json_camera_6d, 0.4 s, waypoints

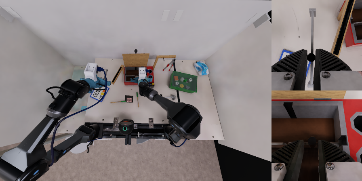R 42 -124 699, -4 -48 87, 100 -3 3, 21. L -219 -73 541, 5 -30 95, 99 12 -1, 12. Camera 691, 1 -28 -96
{"right": {"position": [0.042, -0.124, 0.699], "rotation": [-0.015, -0.874, -0.485, 0.999, -0.032, 0.027], "gripper": 0.021}, "left": {"position": [-0.219, -0.073, 0.541], "rotation": [0.107, -0.948, -0.299, 0.993, 0.116, -0.013], "gripper": 0.012}}

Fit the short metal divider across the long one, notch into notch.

{"right": {"position": [0.047, -0.130, 0.674], "rotation": [-0.012, -0.874, -0.486, 1.000, -0.022, 0.015], "gripper": 0.021}, "left": {"position": [-0.210, -0.077, 0.540], "rotation": [0.103, -0.949, -0.299, 0.993, 0.114, -0.019], "gripper": 0.000}}
